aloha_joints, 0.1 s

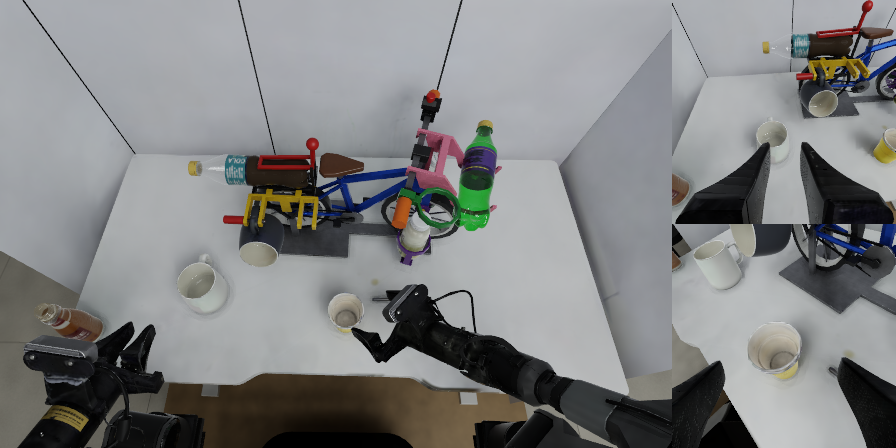R joints 42 77 -19 -35 -20 36, 208 -67 138, 46 68 -58, 74 -65 -17, 97. L joints -7 9 -34 0 57 0, 127 292 292, 87 -10 -49, -11 -99 1, 25. Camera 1 -6 850, 49 2 -87, 3 -100 -1
[-0.119, 0.156, -0.597, -0.001, 1.000, 0.002, 0.25, 0.734, 1.347, -0.336, -0.614, -0.356, 0.631, 0.97]

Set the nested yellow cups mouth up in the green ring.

[-0.119, 0.156, -0.597, -0.001, 1.000, 0.002, 0.26, 0.743, 1.437, -0.338, -0.605, -0.427, 0.616, 0.98]
